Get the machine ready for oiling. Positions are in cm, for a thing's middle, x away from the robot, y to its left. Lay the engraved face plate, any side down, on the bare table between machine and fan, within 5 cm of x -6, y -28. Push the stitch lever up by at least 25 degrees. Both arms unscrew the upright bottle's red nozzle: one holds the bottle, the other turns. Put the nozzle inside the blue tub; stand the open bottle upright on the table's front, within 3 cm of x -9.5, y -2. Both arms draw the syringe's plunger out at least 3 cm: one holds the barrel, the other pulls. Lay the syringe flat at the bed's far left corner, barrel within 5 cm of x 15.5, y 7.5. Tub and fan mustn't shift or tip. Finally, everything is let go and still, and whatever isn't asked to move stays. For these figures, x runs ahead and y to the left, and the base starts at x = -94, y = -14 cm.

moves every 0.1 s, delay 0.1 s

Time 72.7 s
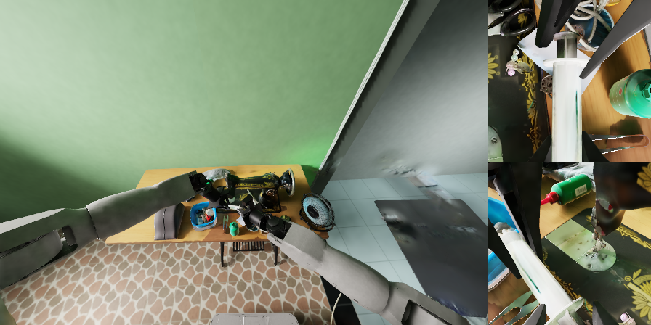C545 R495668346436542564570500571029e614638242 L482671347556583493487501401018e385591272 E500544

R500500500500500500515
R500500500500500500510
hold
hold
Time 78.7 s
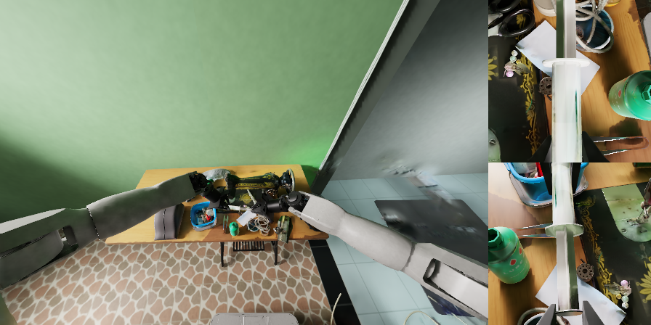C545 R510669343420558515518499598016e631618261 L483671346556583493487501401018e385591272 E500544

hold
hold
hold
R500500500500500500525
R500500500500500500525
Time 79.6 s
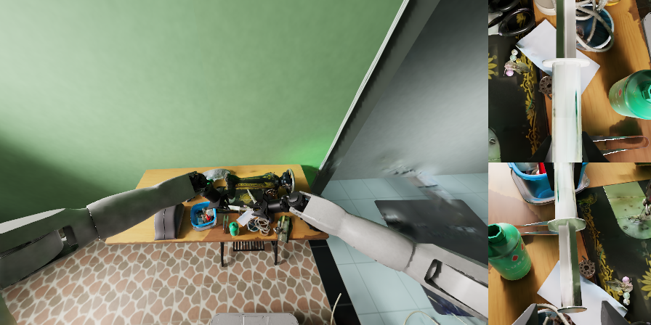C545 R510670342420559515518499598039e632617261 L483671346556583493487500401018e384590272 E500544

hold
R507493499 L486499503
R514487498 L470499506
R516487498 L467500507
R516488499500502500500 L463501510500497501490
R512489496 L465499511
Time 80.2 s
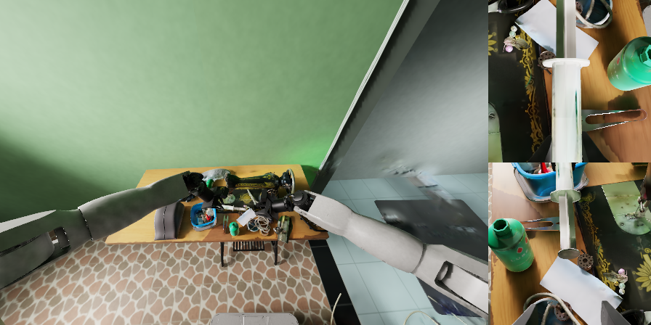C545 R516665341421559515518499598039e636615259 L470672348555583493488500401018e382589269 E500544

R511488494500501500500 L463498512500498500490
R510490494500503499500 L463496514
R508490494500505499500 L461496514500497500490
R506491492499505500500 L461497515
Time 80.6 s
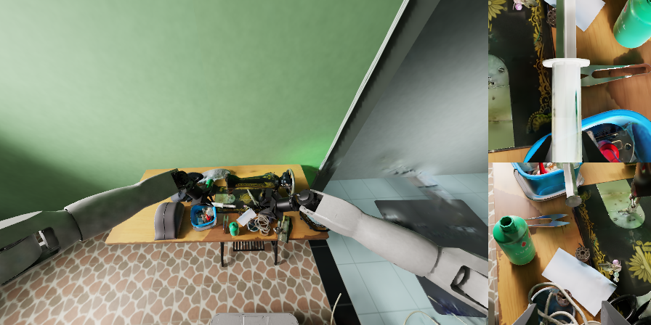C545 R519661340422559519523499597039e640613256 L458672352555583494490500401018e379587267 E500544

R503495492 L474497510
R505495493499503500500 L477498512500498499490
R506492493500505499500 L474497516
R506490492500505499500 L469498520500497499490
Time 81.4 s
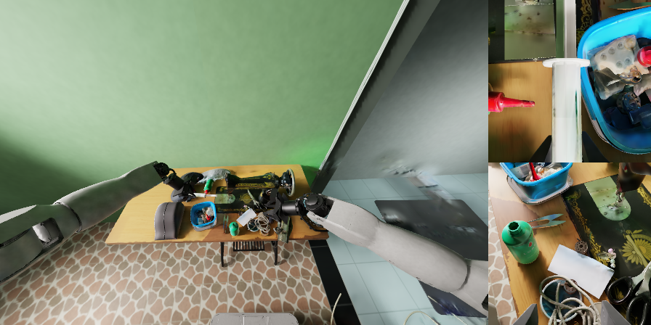C545 R523654335426561528535499594039e646610249 L437672369556583498497499400018e384587273 E500544

R506491492499505500500 L503500536500498499490
R506491492499505500500 L505500541500497499490
R504496493499503499500 L507499527
R502499496 L512500527501499499490
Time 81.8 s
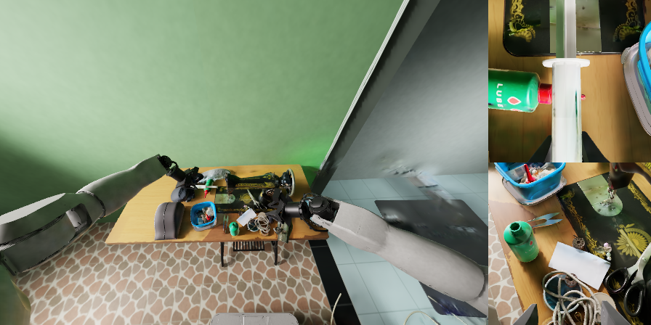C545 R525651332428562532540499592039e648609247 L437673381556583499500499400018e392589281 E500544

L514502531501499499490
L509503531
L525504523
L535506517
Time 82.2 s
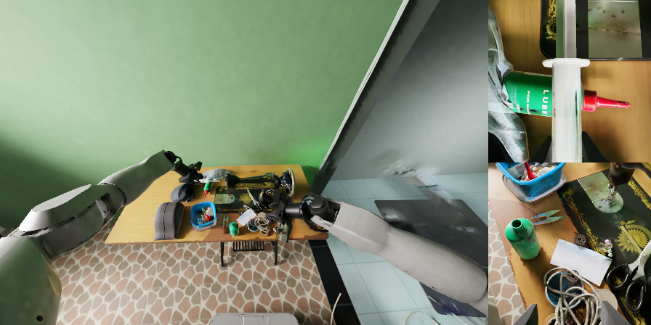C545 R525652332428562532540500592039e648609246 L440674390556583501502500400018e402591288 E500544

L530507511
L532508505
L533510501
L534511499
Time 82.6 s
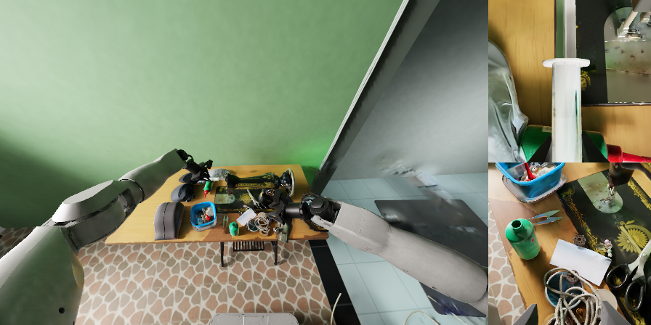C545 R525651332428562532540500592039e648609246 L454676394557582501501501400018e410594293 E500544

L535515497499502500490
L535519496
L529516497
L518518496
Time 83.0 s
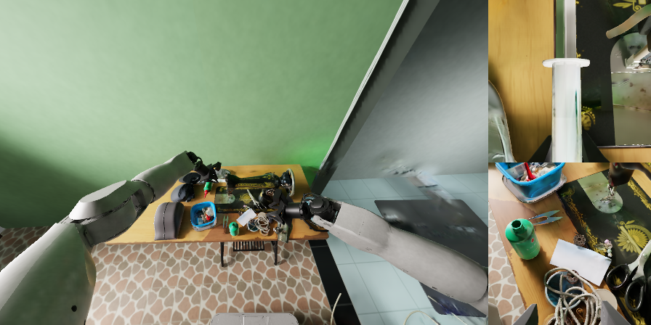C545 R525651332428562532540500592039e648609246 L466682393557582499499500400018e415596294 E500544

L508519496
L503519496
L503513496
L503510497
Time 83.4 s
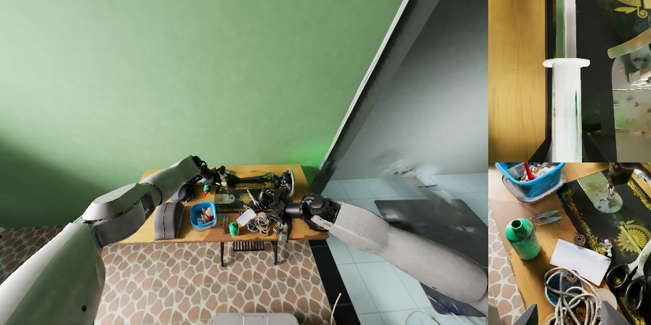C545 R525651332428562532540500592039e648609246 L466688392556583500500500400018e419599295 E500544

L506509498
L506510498
L504509498
L503510497
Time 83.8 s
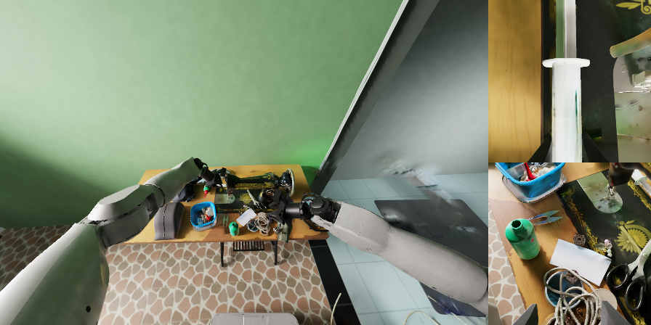C545 R525651332428562532540500592039e648609246 L468690392557582500500500400018e421600295 E500544

L503509498
L504509498
L504506499
L503503499
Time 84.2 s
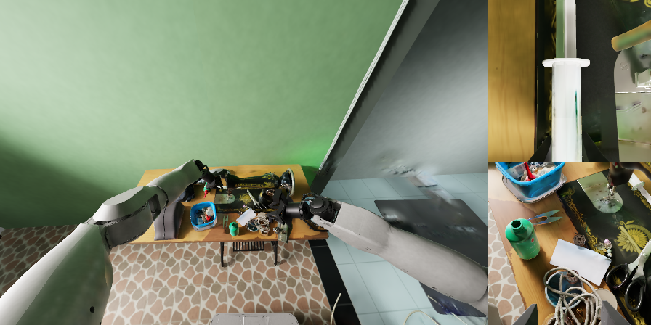C545 R525651332428562532540500592039e648609246 L469693391557582500500500400018e423601295 E500544

L502501499
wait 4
L500503500
L500505500
L501505499500500500517
L502503499500501500517
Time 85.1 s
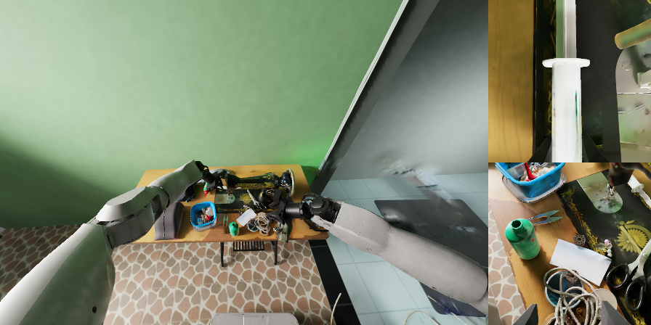C545 R525651332428562532540500592039e648609246 L468694391557582500500500400018e424602295 E500544

L501501500500500500514
L502501501
L502501501
L502501501
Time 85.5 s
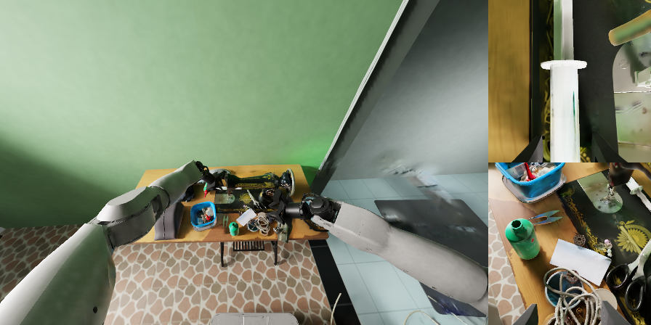C545 R525651332428562532540500592039e648609246 L469694391557582500499500400032e422602294 E500544

L502501501
L499490501
L496479501
L492470498
L483467498500499498500
L477463499501495495500
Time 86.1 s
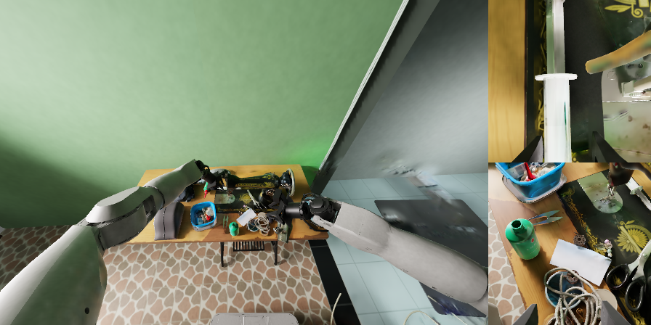C545 R525651332428562532540500592039e648609246 L469688390557582499499500400032e416599292 E500544

L473462496501492493500
L469465492500490493500
L467467491500489493500
L477482492499494496500
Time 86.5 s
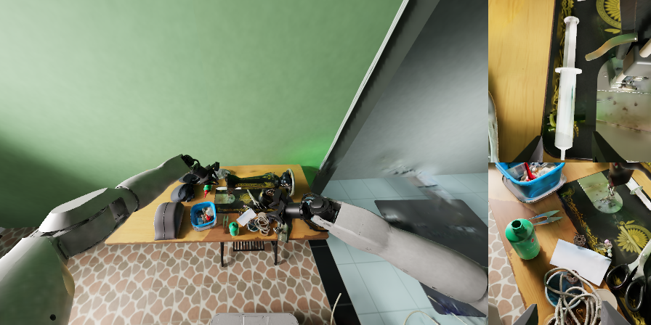C545 R525651332428562532540500592039e648609246 L461673389565576510513501401032e402595286 E500544

L488495493
L498499498
L505498497
L503499498
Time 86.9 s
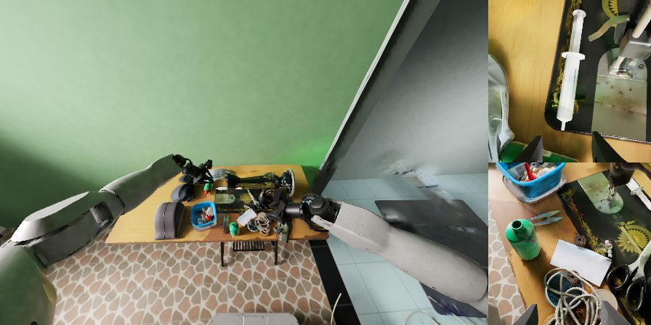C545 R525651332428562532540500592039e648609246 L457671389565575511516501401032e397594283 E500544

L500499498
hold
hold
hold
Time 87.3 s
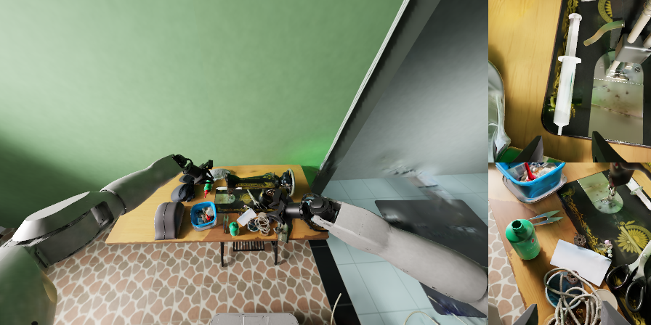C545 R525651332428562532540500592039e648609246 L458671388565575510515500401032e397594283 E500544

hold
hold
hold
hold
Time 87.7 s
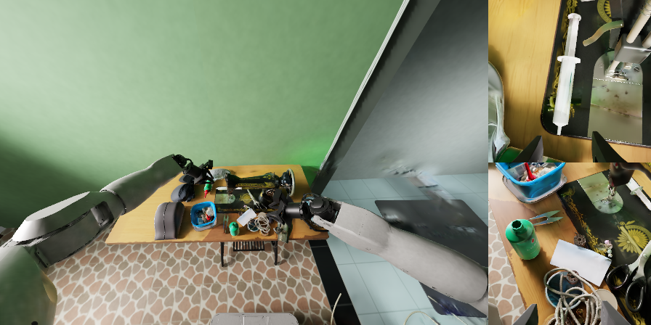C545 R525651332428562532540500592039e648609246 L458671388565575510515500401032e397594283 E500544

hold
hold
hold
hold
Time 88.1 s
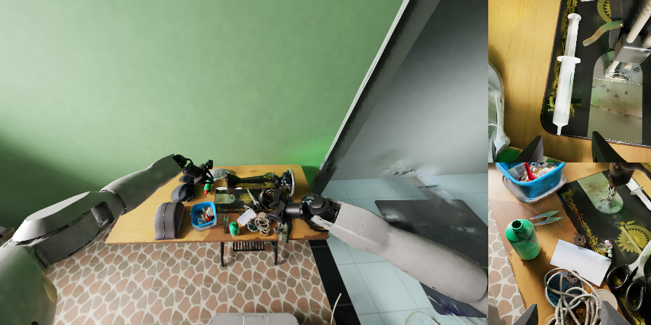C545 R525651332428562532540500592039e648609246 L458671388565575510515500401032e397594283 E500544

hold
hold
hold
hold
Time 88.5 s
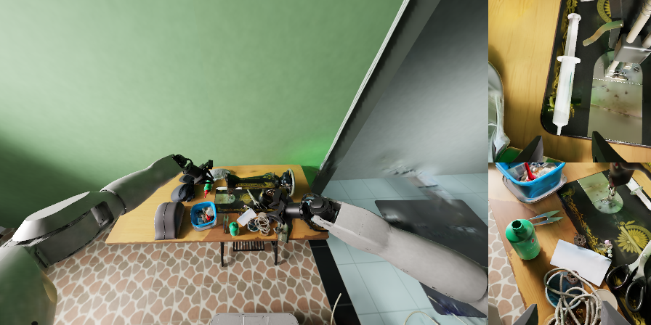C545 R525651332428562532540500592039e648609246 L458671388565575510515500401032e397594283 E500544

done
